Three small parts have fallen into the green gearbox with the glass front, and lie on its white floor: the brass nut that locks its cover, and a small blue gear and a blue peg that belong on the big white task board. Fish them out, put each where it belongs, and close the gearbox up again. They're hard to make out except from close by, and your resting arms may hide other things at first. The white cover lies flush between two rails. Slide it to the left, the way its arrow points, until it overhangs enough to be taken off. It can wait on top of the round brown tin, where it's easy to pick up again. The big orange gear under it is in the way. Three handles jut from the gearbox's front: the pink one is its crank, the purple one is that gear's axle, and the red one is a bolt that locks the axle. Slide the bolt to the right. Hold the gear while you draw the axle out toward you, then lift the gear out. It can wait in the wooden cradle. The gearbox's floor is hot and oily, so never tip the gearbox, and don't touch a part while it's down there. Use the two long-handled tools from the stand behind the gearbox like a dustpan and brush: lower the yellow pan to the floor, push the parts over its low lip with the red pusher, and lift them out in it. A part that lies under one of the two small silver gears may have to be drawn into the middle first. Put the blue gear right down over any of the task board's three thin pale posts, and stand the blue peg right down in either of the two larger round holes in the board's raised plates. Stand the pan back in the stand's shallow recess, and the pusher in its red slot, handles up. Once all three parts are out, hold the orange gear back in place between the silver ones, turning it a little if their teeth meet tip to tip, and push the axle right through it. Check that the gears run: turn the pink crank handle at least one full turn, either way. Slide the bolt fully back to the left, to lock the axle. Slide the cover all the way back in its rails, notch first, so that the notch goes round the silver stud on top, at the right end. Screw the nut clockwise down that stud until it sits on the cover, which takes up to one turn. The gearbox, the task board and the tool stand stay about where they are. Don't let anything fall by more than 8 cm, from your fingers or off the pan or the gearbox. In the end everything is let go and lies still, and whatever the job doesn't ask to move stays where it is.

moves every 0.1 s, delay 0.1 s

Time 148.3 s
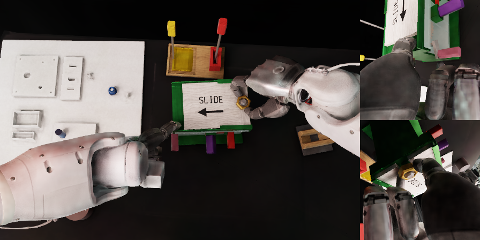C576 R535698312473596489531498405027e606615246 L491712295585545527458589483058e411620244

R502500499501526499490
R501500499500516500490
R501500500500509500490
R501500500500503500490
R501500500500497500514
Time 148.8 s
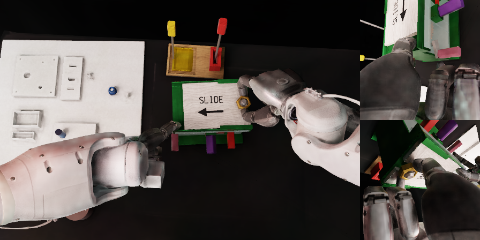C576 R535698310471596500497499400027e609616245 L491712295585545527458589483058e411620244

R501500500500493500511
R501500500499478500506
R501500500499464500500
R501500501500459500500
R500501501500458499500
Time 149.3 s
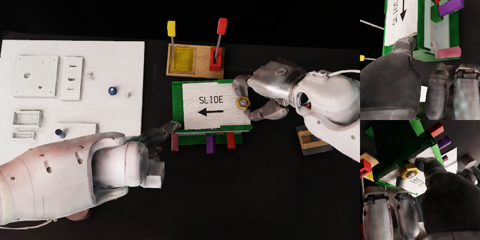C576 R536698312473596488538499407033e607616246 L491712295585545527458589483058e411620244

R499501500500469499500
R498500500499480500500
R499500500500491500500
R498500500
R499500500500502501481
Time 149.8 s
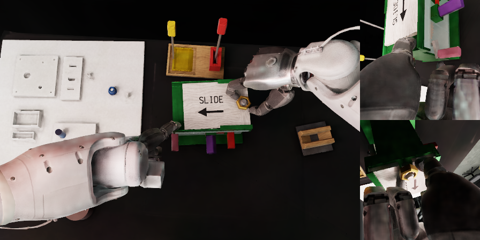C576 R535699313482596478572497431033e599618252 L491712295585545527458589483058e411620244

R499500501500503501481
R500500500500510500492
R500500499500518500492
R501500499500529500492
R501500499500537500490
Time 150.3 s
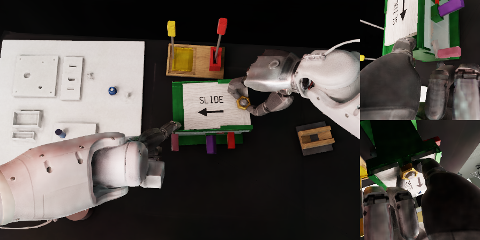C576 R535699313477596482556498417026e602617249 L491712295585545527458589483058e411620244

R500500499501538500490
R500500498501537500490
R500499498500526501490
R500499499500516501490
R500500500500508500490
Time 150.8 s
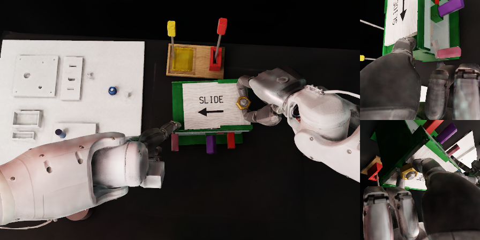C576 R536699311471596498501499400026e609616244 L491712295585545527458589483058e411620244

hold
R500499500500497500514
R500499500500494500511
R500499500499478500506
R501500500499464500500
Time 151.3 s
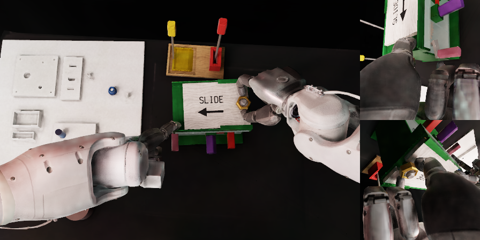C576 R535699311472596496509499400032e608616245 L491712295585545527458589483058e411620244

R501500501499459500500
R500501501499458500500
R499501500500469500500
R498501499500481500500
R499501499499491500500
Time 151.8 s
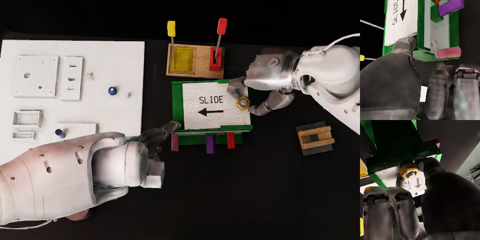C576 R535698313480596479568498427032e600618251 L491712295585545527458589483058e411620244

hold
hold
hold
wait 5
R500500499
R499499499500501501500
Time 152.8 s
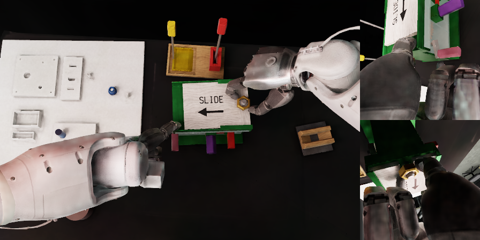C576 R535699313481596477572498431032e599618252 L491712295585545527458589483058e411620244

R499499499500501501482
R500500500501502500482
R501500500501508500491
R501500500500514500491
R501500500500522500492
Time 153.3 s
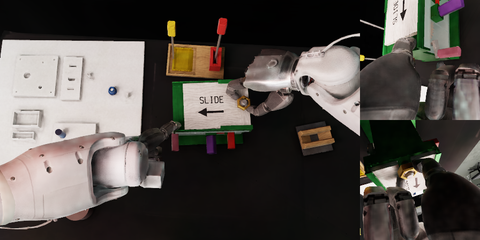C576 R535699313479596480565498424027e601618250 L491712295585545527458589483058e411620244

R501500500500528500490
R501500499500529500490
R501500499501529499490
R501500500501521500490
R501500500500513500490
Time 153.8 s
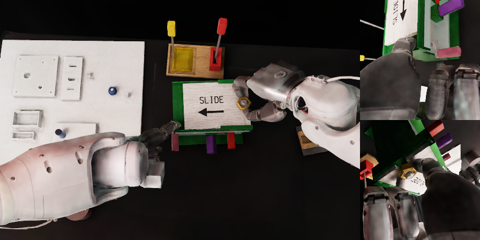C576 R535699311472596493522499402027e608616245 L491712295585545527458589483058e411620244

R501500500500506500490
hold
R500500500500497500514
R500500501500494500511
R500500501500482500506
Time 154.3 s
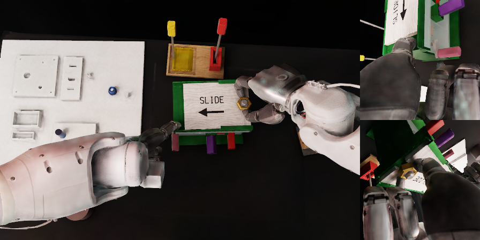C576 R535699311471596494517499401030e609617245 L491712295585545527458589483058e411620244

R500500501500471500500
R500500501500468500500
R500500501500466499500
R499500501500475500500
R498500501500484500500
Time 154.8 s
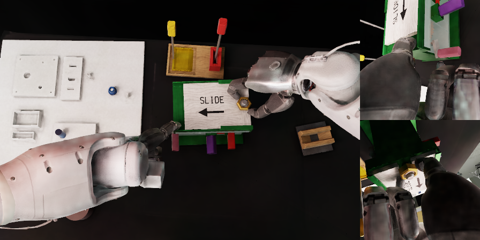C576 R535699312479596480564498423033e602618250 L491712295585545527458589483058e411620244

R498499501500492500500
hold
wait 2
R500499501
R501498501
R500498501501500500495
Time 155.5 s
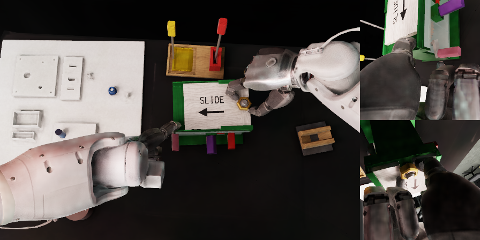C576 R535699313481596477572498430033e599619252 L491712295585545527458589483058e411620244

R500499500501500500495
R500500500501500500495
R501500501500500500495
R501500501500500500495
R500500501501500500495
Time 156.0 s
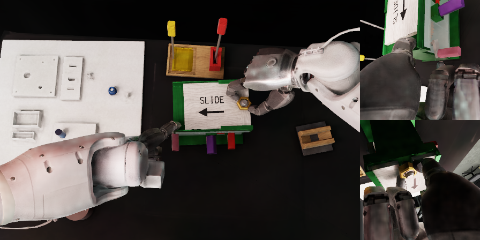C576 R535699313481596478572498431027e599618251 L491712295585545527458589483058e411620244

R500500501501500500495
R501500501500500500495
R501500500500505500507
R500500500500510500500
R501500500500520500500
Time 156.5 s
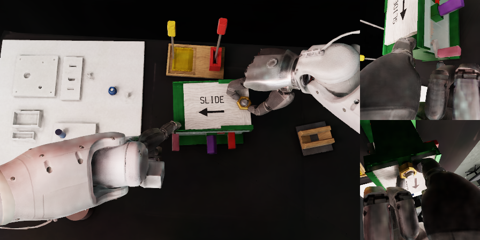C576 R535699313480596479568499427027e601618250 L491712295585545527458589483058e411620244

R501500499500529500500
R501500498500532500500
R501500498500533500500
R501500499500527500500
R501500500500521500500
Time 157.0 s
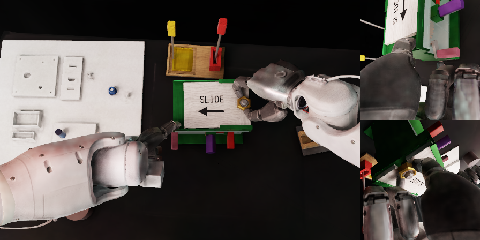C576 R535699311472596492522499403026e609617245 L491712296585545527458589483058e411620244

R501500501500512500500
R501500501501504500500
R501500502501501500514
R501500502500501500512
R501500501500500500505
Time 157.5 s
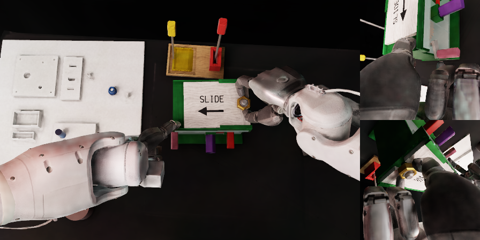C576 R536698311472596497508499400031e610617244 L491712296585545527458589483058e411620244

hold
hold
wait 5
R500491500 L496496500
R500481500 L491491501
R510467502500502500511 L479485500
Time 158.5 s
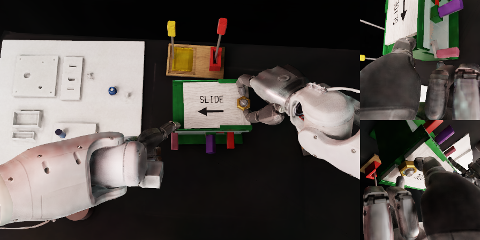C576 R536696311472596497508499400033e611615242 L490711295585545526458589482058e410618243

R521458503500504500511 L471481496
R532454505501506500524 L462478491501499500506
R539454506501508500520 L455476486501499500506
R530466505500506500517 L455476487501499499507
R519478503500504500509 L459477488501499499505
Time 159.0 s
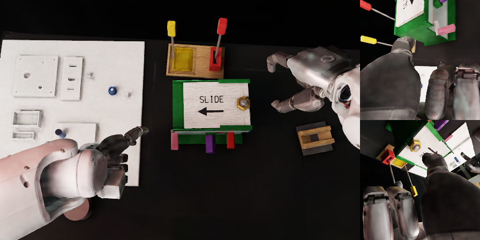C576 R550675312472596499499499400061e619609232 L472701289585545526458589482064e398612227

R509490501500502501505 L471483492e487490468
R502497500 L482489496e496487482
L491494500
L498497502
hold
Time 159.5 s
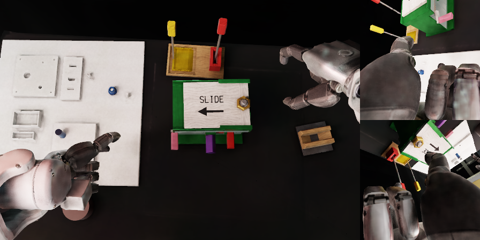C576 R553671313471596500497499400067e621608229 L461695285585545526459589482067e392609214

hold
hold
hold
hold
hold
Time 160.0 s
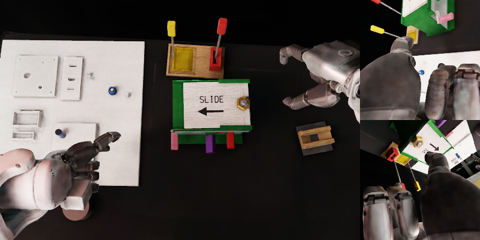C576 R553671313471596500497499400067e621608229 L461695286585545527459589482067e392609214

hold
hold
hold
hold
hold
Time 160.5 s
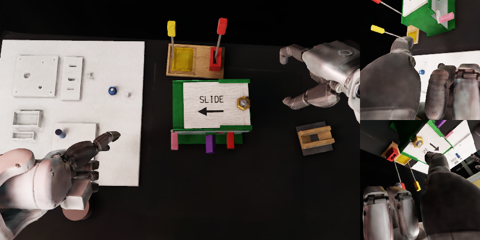C576 R553671313471596500496499400067e621608229 L461695286585545527459589483067e392609214

hold
hold
hold
hold
hold
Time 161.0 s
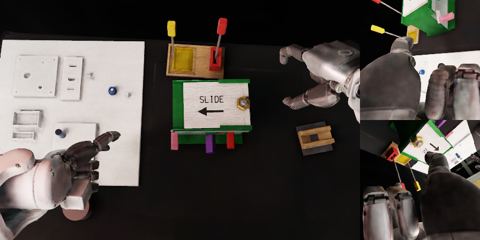C576 R553671313471596500496499400067e621608229 L461695286585545527459589483067e392609214

done
